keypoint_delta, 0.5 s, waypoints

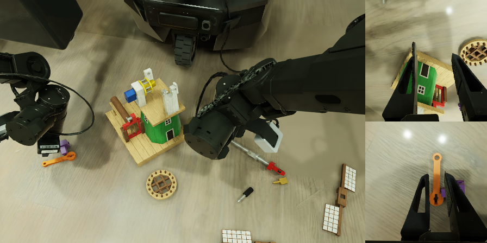R -341 569 313, -43 89 -15, -34 0 94, 18. L 75 489 292, -2 99 14, -44 12 -89, 36. Camera 642, 0 82 58, 100 0 0

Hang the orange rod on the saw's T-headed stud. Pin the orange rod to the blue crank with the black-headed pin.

R526521516489495499491495491 L540539481523498482471504485
